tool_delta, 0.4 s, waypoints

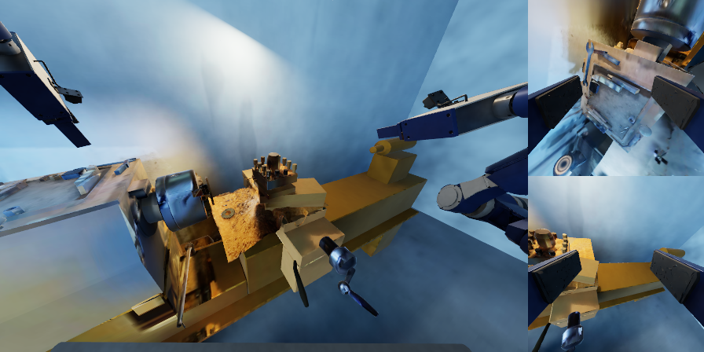R 360 72 406, -1 34 94, 95 -30 12, 86. L -494 79 396, -28 87 42, 66 49 -57, 86. Base. Camera 555, 0 48 88, 100 0 0

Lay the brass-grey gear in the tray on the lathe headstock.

R500500500500500500500 L500500500500499500500 B519492482
